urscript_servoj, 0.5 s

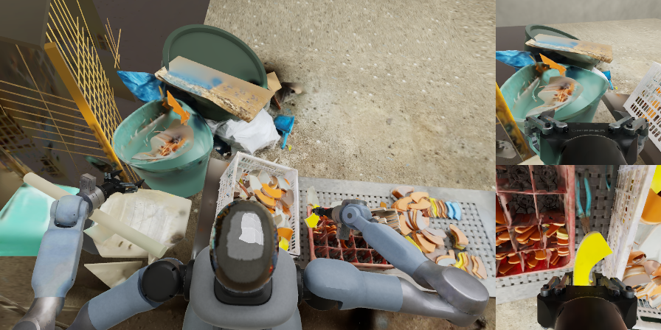R joints 10 -6 -64 124 -62 29 -23, 375 -314 239, 44 25 -86, 2 96 29, 34. L joints 129 -30 -105 -114 -65 35 33, 422 453 431, 77 -31 -56, -37 -93 0, 103. Camera -152 0 1447, 53 0 -85, 3 -100 2
servoj([0.1685, -0.1000, -1.1221, 2.1702, -1.0766, 0.5025, -0.4080]) # right
rq_move(171) # right
servoj([2.2457, -0.5182, -1.8291, -1.9848, -1.1308, 0.6184, 0.5699]) # left
rq_move(0) # left

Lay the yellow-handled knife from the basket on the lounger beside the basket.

servoj([0.1027, 0.0280, -1.1973, 2.0723, -1.0969, 0.4178, -0.3414]) # right
rq_move(255) # right
